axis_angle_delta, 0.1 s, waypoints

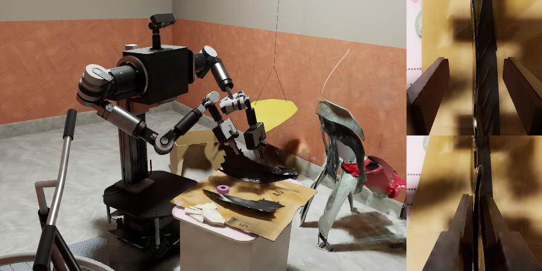R 474 38 163, 56 8 -83, 13 -99 -1, 5. L 594 50 150, 21 11 -97, 7 -99 -9, 37. Camera 1332 -1541 902, -53 78 -34, 83 56 0

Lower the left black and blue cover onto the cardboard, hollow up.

right position: 0.0 0.0 0.0; rotation: 0.74 0.23 -0.63 0.8; gripper: 0.0
left position: -1.0 0.0 -1.8; rotation: -0.97 -0.10 0.22 0.5; gripper: 3.6
